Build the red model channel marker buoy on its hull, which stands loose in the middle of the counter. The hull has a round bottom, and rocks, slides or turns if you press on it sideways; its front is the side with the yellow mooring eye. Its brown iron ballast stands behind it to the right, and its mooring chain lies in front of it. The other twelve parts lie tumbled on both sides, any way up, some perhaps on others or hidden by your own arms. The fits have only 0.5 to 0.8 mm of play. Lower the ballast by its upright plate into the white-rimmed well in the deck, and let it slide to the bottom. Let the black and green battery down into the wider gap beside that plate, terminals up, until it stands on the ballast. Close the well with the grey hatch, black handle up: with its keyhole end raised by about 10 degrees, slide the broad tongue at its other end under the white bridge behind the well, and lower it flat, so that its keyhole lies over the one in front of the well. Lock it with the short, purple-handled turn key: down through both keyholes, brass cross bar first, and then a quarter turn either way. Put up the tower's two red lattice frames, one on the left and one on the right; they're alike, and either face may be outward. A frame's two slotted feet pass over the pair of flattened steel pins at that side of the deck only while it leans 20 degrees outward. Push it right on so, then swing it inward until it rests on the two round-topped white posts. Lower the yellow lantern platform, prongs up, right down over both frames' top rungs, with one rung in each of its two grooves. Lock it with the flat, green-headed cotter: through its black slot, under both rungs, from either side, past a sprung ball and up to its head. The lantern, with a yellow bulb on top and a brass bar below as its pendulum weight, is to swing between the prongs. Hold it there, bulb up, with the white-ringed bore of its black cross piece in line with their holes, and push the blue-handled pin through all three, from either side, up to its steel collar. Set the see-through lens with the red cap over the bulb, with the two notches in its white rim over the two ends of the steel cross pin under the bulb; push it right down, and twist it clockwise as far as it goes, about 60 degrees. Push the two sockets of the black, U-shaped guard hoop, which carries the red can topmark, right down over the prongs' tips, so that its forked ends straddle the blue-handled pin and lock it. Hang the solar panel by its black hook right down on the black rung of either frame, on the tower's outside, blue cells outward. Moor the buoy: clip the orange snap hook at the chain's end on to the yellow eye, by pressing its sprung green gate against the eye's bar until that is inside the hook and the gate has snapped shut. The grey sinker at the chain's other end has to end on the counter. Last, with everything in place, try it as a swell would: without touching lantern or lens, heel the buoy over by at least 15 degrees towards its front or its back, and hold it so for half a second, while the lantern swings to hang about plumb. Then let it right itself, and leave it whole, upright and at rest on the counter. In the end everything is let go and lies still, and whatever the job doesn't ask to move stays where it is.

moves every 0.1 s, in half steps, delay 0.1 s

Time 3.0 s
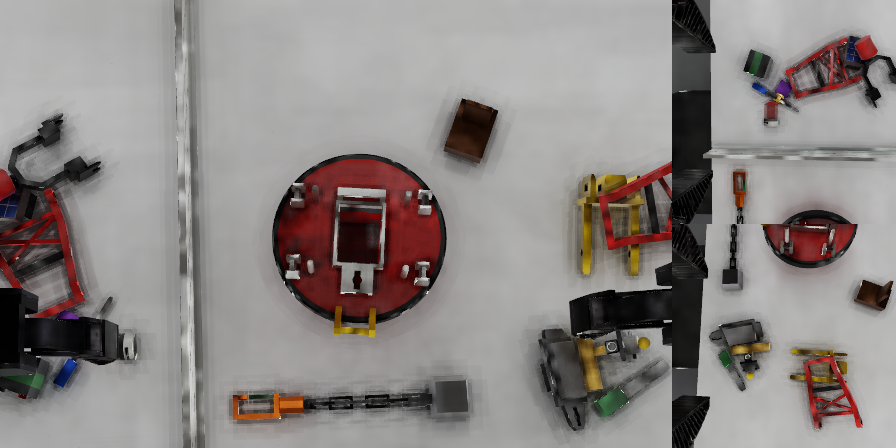C575 R557718287488599505599512504100e622653229 L442718280510600503599490506099e386654218

R466488502 L529488505499502504500
R464488501498500499500 L530490503
R462488501e494486531 L536490502e505488526
R469492501e503474530 L526492502499500502500e499478524
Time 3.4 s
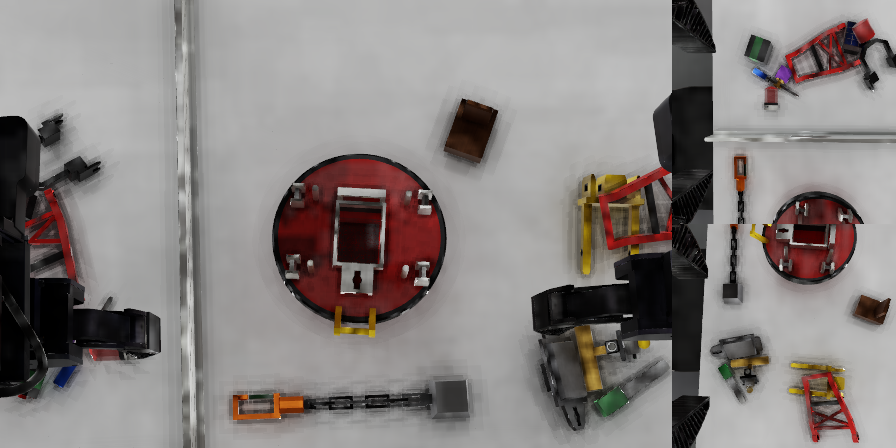C575 R549716287487599504599512504100e619653234 L449716281508600502600492505099e387652223

R483492502 L518490503
R483494499500498497500 L516492502
R483494499 L516494502
R481494498e503478520 L516496502e497476520
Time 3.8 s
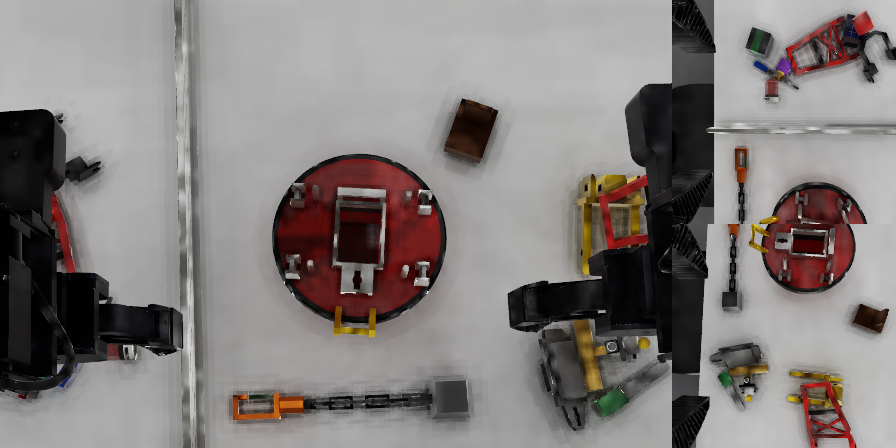C575 R547715287490599504599510505100e619651238 L451715282507600502600493505099e387649227

R483494499e506470522 L516494502499500502500e495470524
R490494500 L506494502
R491496498 L504498501
R496498499 L504498501
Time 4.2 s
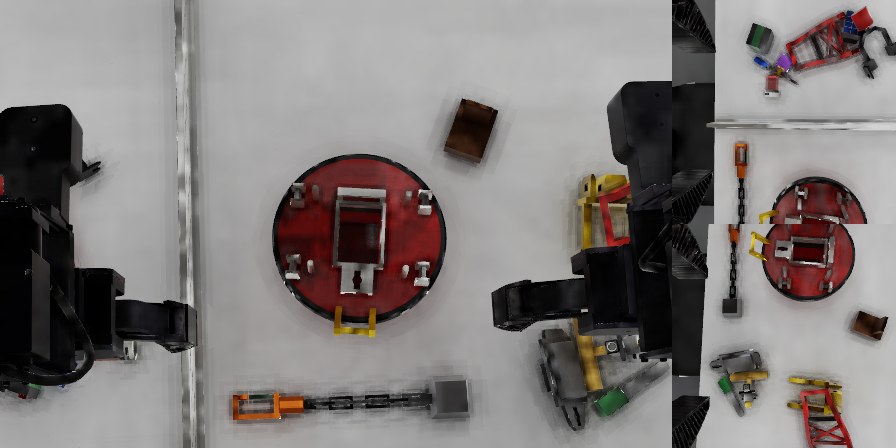C575 R544714287489599504599510505100e619648240 L454714282506600501600494506099e387647229

hold
hold
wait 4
R496514542520496513475
R493530582542492527475
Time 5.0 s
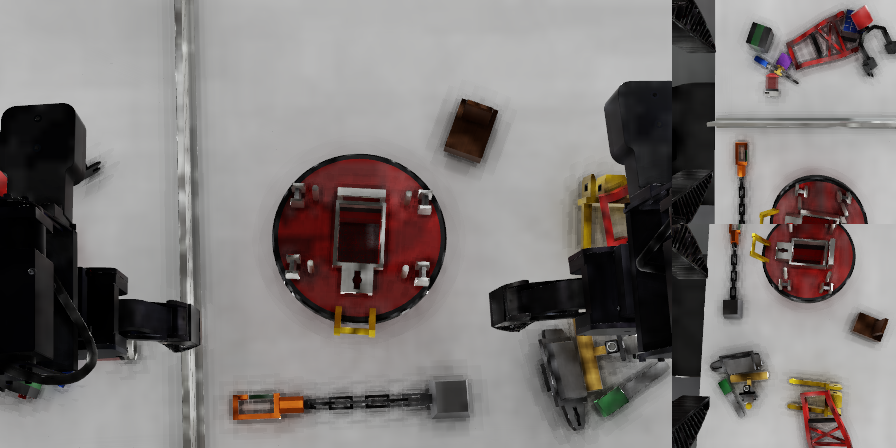C575 R542715291484598510599515508097e620648239 L454714282506600501600494505099e388647229

R507540600546482525460
R505542602543472520465
R503540605536464512460
R501538604532456507468
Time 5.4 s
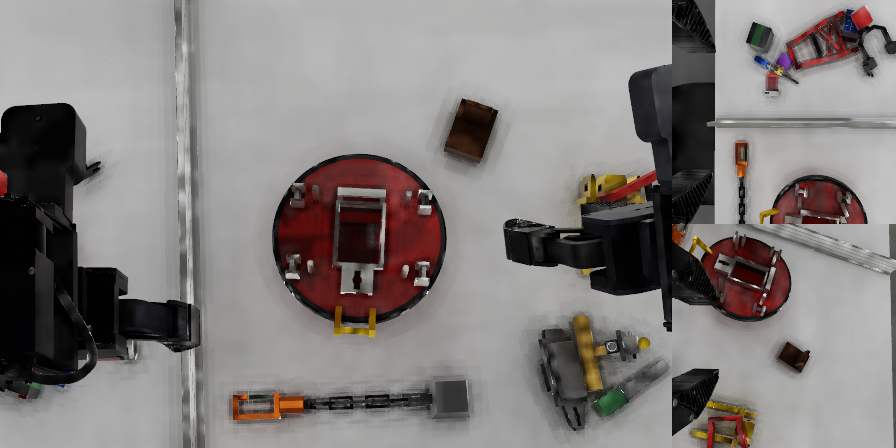C575 R542723313464586535591524534048e620649238 L454714282506600501600494505099e388647229

R500534603526450499480
R501536594519448492492
R496532585514446485500
R500532576509446479500
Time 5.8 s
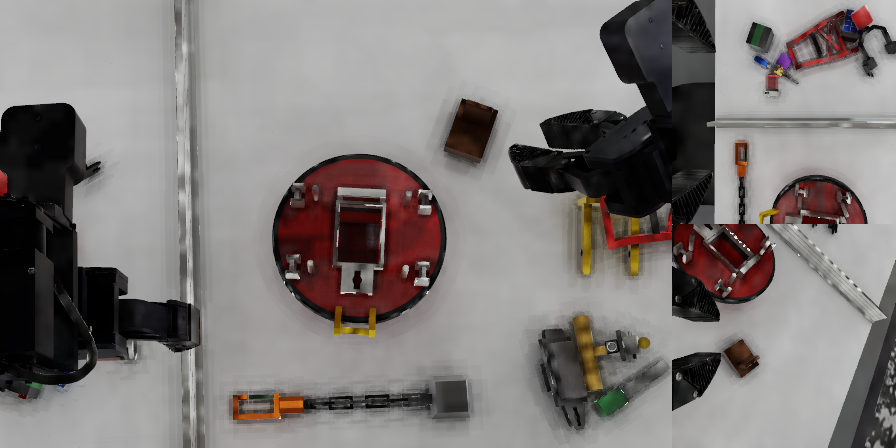C575 R541731332453582531570514570029e611650249 L454714282506600501600494505099e388647229

R499530564502450471500
R502530554497452465500
R498526539491456458500
R504526528489462454500
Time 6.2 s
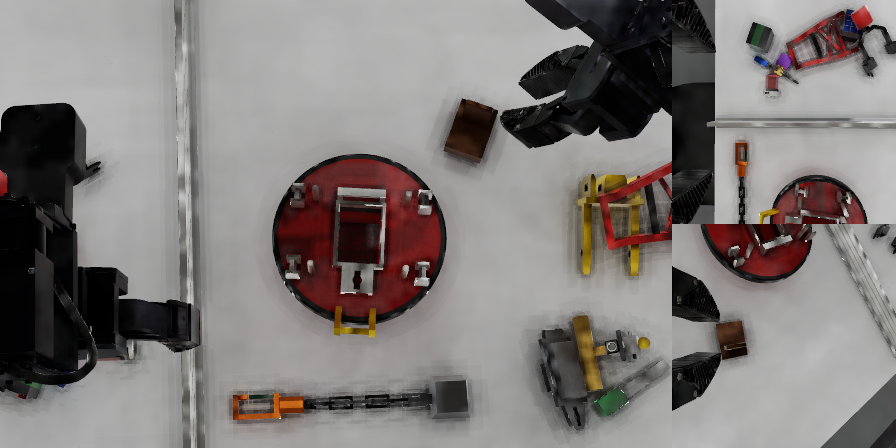C575 R540737342465593514543503590029e597646264 L454714282506600501600494505099e388647229

R504514515493480472500e435490536
R508504509500496490500
R512502501
R506502499
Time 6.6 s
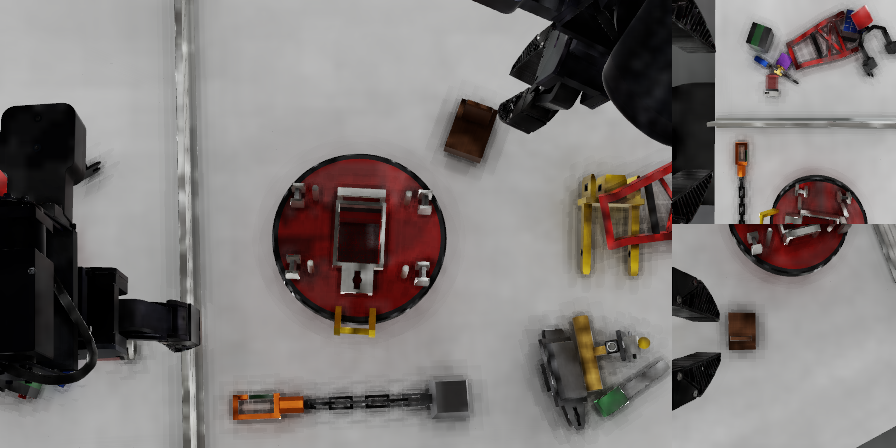C575 R539738344475597509534500594029e587644270 L454714282506600501600494505099e388647229

R504502501
R504502501
hold
hold
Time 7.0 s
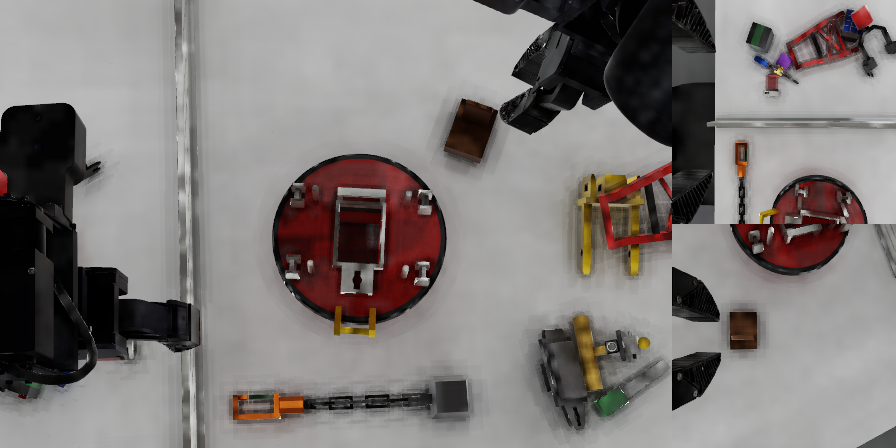C575 R540739344476597509535500594029e585645270 L454714282506600501600494505099e388647229

hold
R486526505
R473552509
R471552505497498500500
R481554505
R486558509
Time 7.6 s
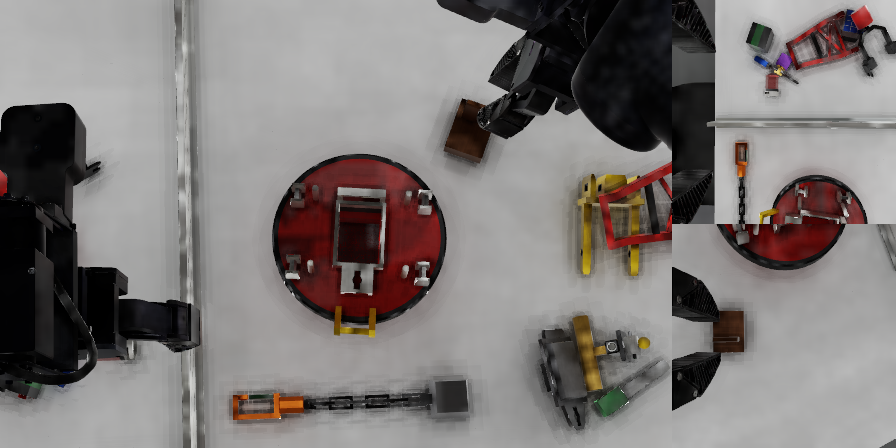C575 R535748347475596509534501594029e577648271 L454714282506600501600494505099e388647229

R490542500
R496528499
R498524503
R494518498
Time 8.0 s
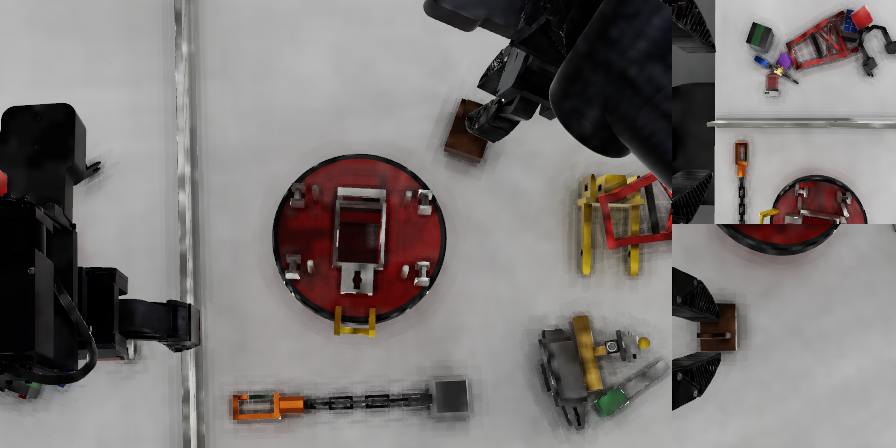C575 R533755347475596508534501594029e569651271 L454714282506600501600494505099e388647229

R500506497
R500500500501500498471
R499500502501500498471
R500500500500500500481
